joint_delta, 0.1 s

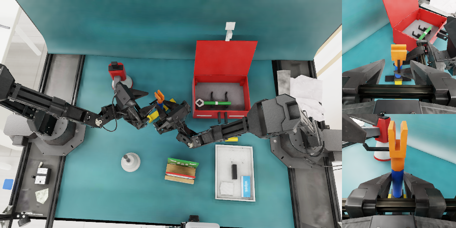R joints 5 36 17 -113 60 146, 112 70 90, 74 64 -19, 66 -75 0, 18. L joints -8 -13 54 -82 -41 55, 88 102 177, 56 -71 -42, -78 -63 0, 44. Camera -254 9 988, 34 2 -94, 5 -100 0

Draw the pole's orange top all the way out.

R500500500500500500484 L515514493520509486501
